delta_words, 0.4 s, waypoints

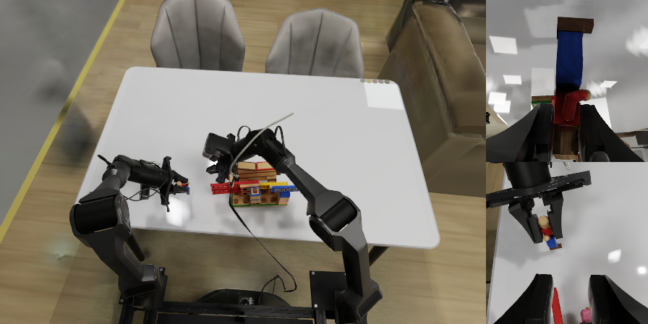R -91 769 445, -64 76 10, 17 0 99, 25. L -195 876 424, 66 75 11, -7 -9 99, 15. Camera 960, 0 86 51, 100 0 0

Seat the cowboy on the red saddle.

R right 71 up 4 near 8 tipnear 2 cw 8 tipright 2 open 1 L right 5 up 24 away 6 tipaway 9 cw 10 tipleft 5 close 15
